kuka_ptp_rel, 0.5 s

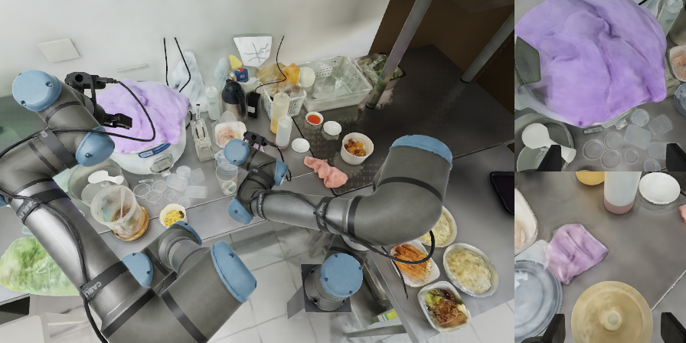R joints -29 -91 -125 -52 62 85, 439 -51 138, 45 -22 -87, -42 -91 1, 82. L joints -45 -53 -109 -85 72 41, 371 373 433, 49 2 -87, 2 -100 -2, 88. Camera -176 -35 1070, 53 -2 -85, 0 -100 2

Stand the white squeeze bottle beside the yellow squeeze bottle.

R: PTP_REL {A1 -1.91, A2 4.79, A3 3.56, A4 -4.82, A5 0.59, A6 -7.79}
R: GRIP(81.8)
